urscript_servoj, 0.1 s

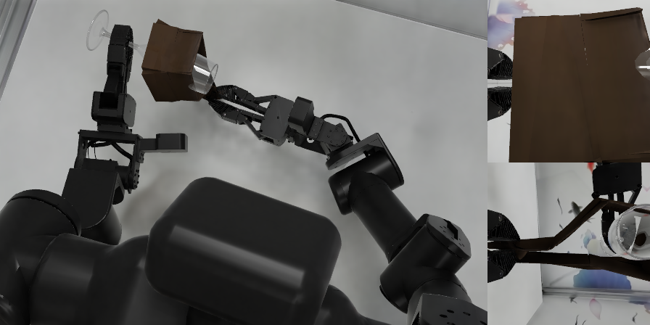R joints -27 -11 68 -43 -30 -39 40, 364 140 151, 12 99 -10, 99 -12 1, 9. L joints 33 28 -18 -121 -67 38 25, 389 300 303, 98 18 9, 9 -2 -100, 8. Camera 59 -5 1301, 17 5 -98, 27 -96 0
servoj([-0.4775, -0.1991, 1.1828, -0.7485, -0.5290, -0.6795, 0.6915]) # right
rq_move(232) # right
servoj([0.5819, 0.4894, -0.3189, -2.1172, -1.1710, 0.6613, 0.4295]) # left
rq_move(236) # left

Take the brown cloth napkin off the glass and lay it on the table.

servoj([-0.4689, -0.2322, 1.1841, -0.7935, -0.5333, -0.6671, 0.6847]) # right
rq_move(255) # right
servoj([0.5866, 0.4990, -0.3042, -2.1038, -1.1507, 0.6473, 0.4429]) # left
rq_move(254) # left
